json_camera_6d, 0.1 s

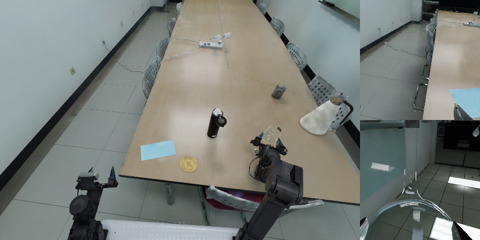R 491 89 877, 45 -69 57, -90 -35 27, 75. L -354 225 731, -4 -73 68, 100 -5 1, 87. Camera 860, 1 -66 -75
{"right": {"position": [0.491, 0.089, 0.877], "rotation": [-0.011, 0.630, 0.776, -0.895, -0.352, 0.273], "gripper": 0.075}, "left": {"position": [-0.354, 0.225, 0.731], "rotation": [-0.025, -0.684, -0.729, 0.999, -0.046, 0.009], "gripper": 0.087}}

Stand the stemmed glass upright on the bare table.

{"right": {"position": [0.491, 0.090, 0.879], "rotation": [-0.010, 0.624, 0.782, -0.895, -0.353, 0.271], "gripper": 0.064}, "left": {"position": [-0.354, 0.225, 0.731], "rotation": [-0.025, -0.684, -0.729, 0.999, -0.046, 0.009], "gripper": 0.087}}
